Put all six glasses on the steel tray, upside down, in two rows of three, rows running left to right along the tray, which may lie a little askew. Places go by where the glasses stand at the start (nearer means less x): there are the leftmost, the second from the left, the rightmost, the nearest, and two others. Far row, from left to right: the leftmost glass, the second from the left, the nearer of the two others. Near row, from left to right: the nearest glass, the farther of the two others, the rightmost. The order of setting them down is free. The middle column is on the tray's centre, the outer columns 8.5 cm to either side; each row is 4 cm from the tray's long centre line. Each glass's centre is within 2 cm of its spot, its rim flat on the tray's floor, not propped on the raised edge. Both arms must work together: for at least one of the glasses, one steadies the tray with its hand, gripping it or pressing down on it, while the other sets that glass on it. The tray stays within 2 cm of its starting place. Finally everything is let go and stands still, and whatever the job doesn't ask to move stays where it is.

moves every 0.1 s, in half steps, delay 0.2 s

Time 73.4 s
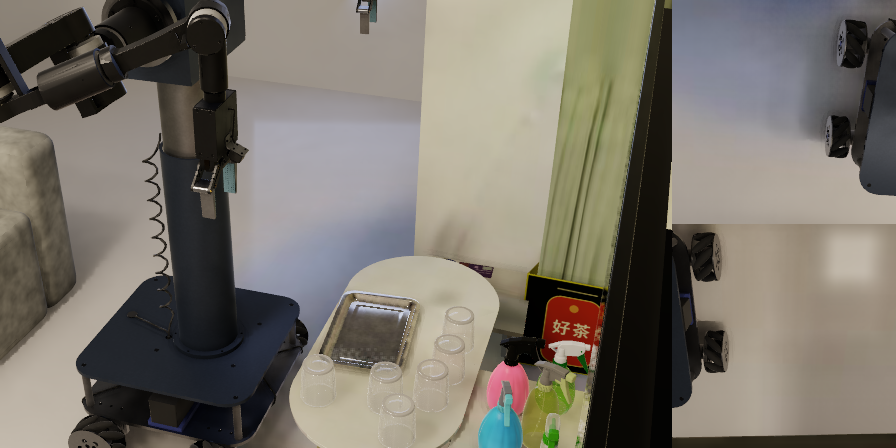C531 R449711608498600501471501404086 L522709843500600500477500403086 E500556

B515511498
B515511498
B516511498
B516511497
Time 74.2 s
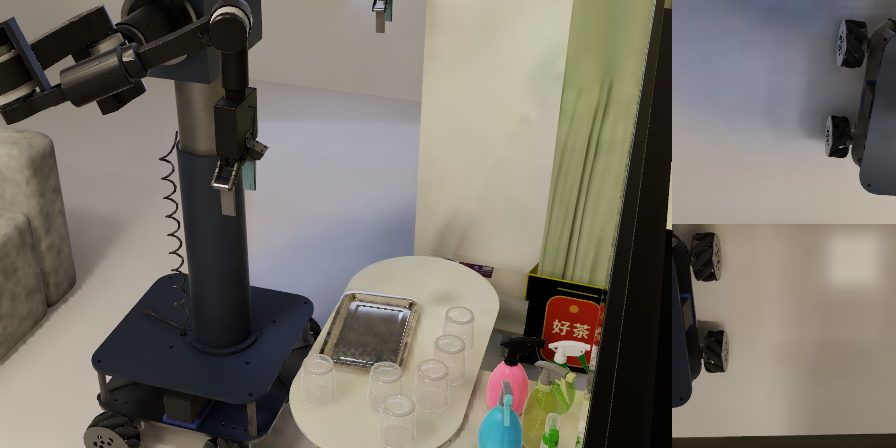C531 R457711610498600501470501405086 L532709845500600500476500403086 E500556

B516511498
B516511498
B516511498
B516511498
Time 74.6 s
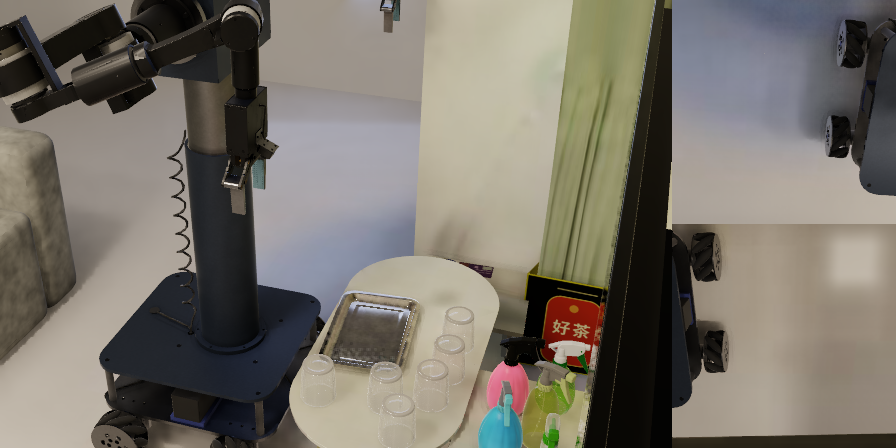C531 R462711612498600501470501405086 L537709846500600500476500403086 E500556

B516511498
B516511498
B512508498
B507505499
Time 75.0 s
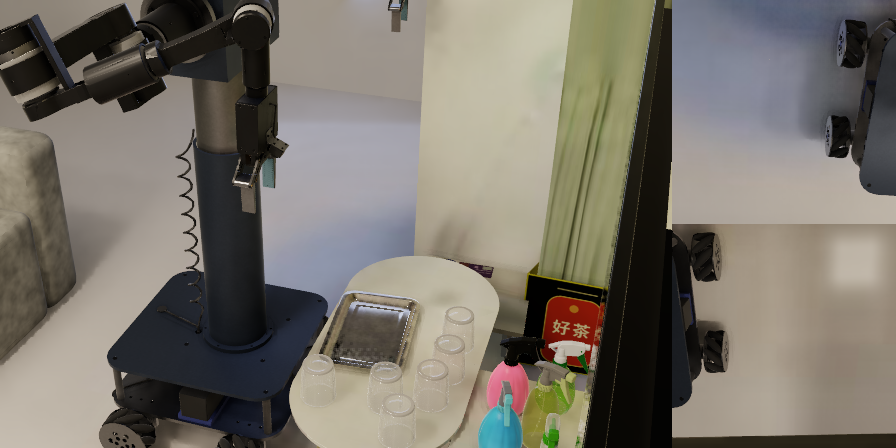C531 R466711613498600501469501405086 L542709847500600500475500403086 E500556

hold
hold
hold
hold
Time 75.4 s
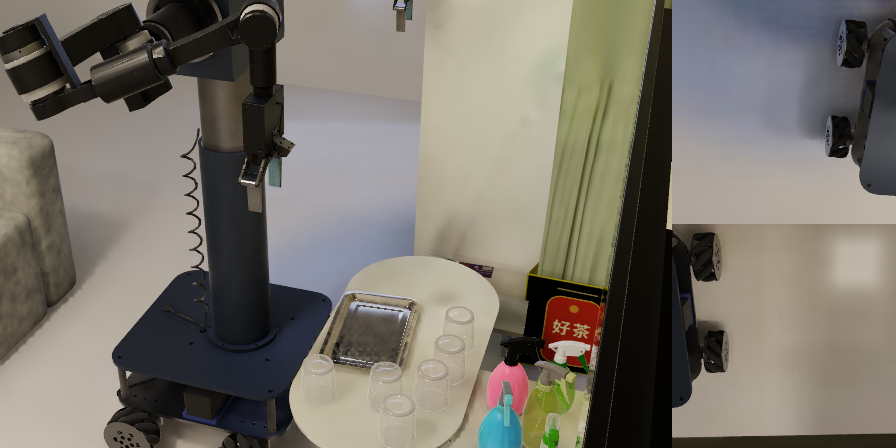C531 R468711613498600501469501405086 L544709847500600500475500403086 E500556

L500504494
L498506488500502500500
L495524459500508500500
L495540432500514500500
L490556406500518500500
L489566388500520500500
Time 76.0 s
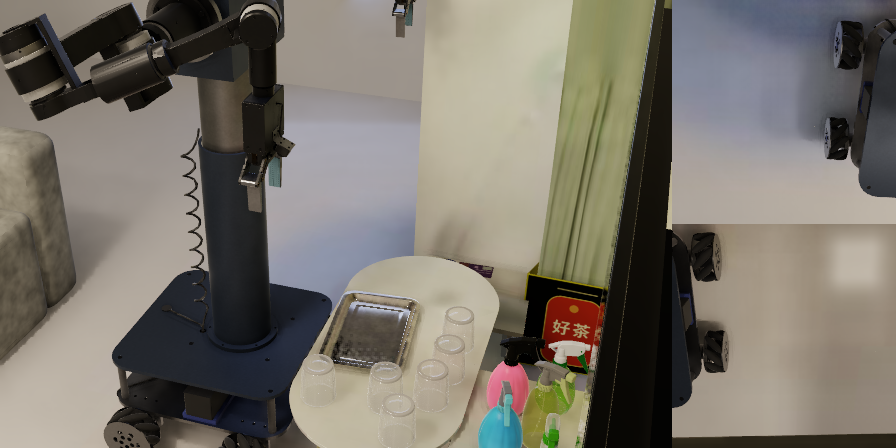C531 R468711613498600501469501405086 L544714839501600500470500405086 E500556

L489570382500522500500
L488572380500524500500
L489572382501524502500
L488570380501524502500
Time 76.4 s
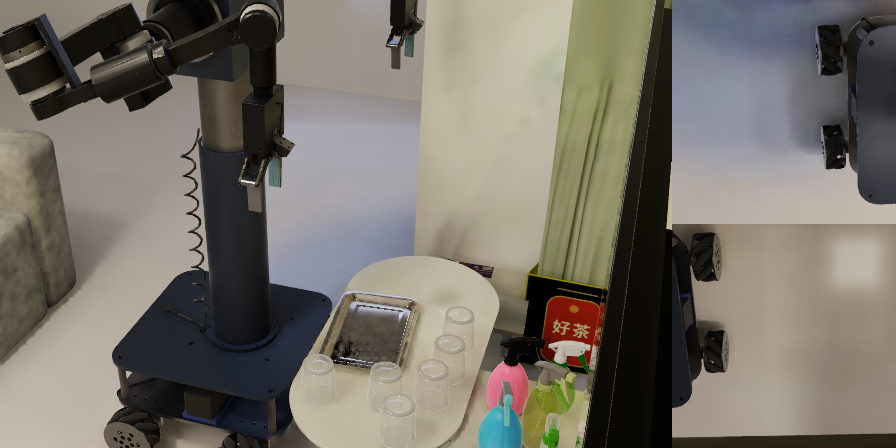C531 R468711613498600501469501405086 L542729814501600500456500410086 E500556

L487570382500524500500
L486570380500524500500
R501502504 L485572378500524500500
R504504507 L485572378500524500500
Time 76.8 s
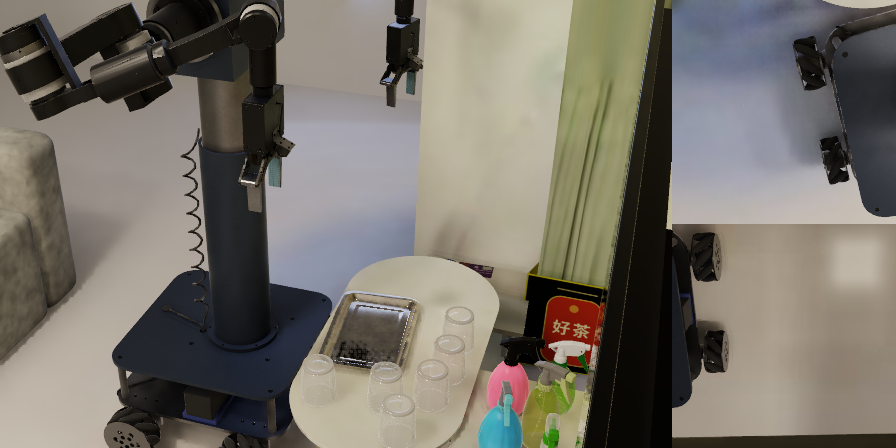C531 R468711613498600501469501405086 L540744788500600500441500419086 E500556

R512512517499498498500 L485570378500522500500
R518518528499496496500 L483570377500522500500
R524528541498496494500 L486572380500522500500
R532538553498496492500 L484570381500524500500
